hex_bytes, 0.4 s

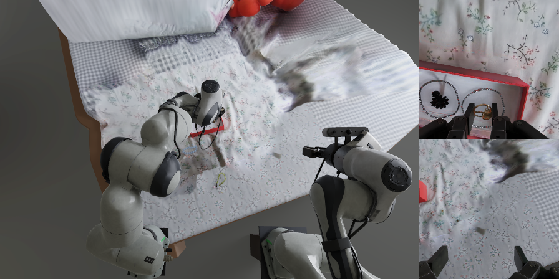R 406 797 262, 1 88 47, 100 -2 2, 88. L 35 1114 517, 6 100 6, 91 -8 40, 26. Camera 1190, 2 94 35, 100 -2 0

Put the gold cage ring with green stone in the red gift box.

80080080080080080000080A8058048008008008A6
